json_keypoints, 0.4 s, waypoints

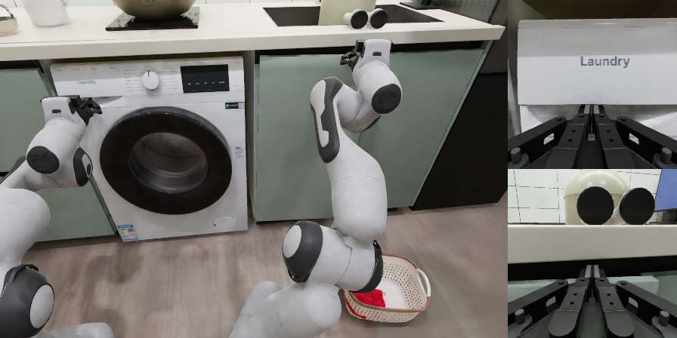R 567 -645 873, 98 -19 2, -19 -98 0, 2. L 597 226 747, 100 0 0, 0 -100 0, 2. Camera -336 -197 1157, 78 -10 -62, -13 -99 0
{"right": {"points": [449.0, -622.6, 870.7, 568.8, -634.8, 873.5, 564.7, -656.0, 873.5]}, "left": {"points": [476.8, 226.3, 747.0, 596.9, 215.4, 746.8, 596.8, 237.6, 746.9]}}

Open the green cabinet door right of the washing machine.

{"right": {"points": [441.0, -619.1, 859.2, 560.6, -633.8, 858.9, 556.2, -654.3, 859.0]}, "left": {"points": [477.1, 226.3, 746.7, 597.1, 215.5, 746.8, 597.1, 237.4, 746.9]}}
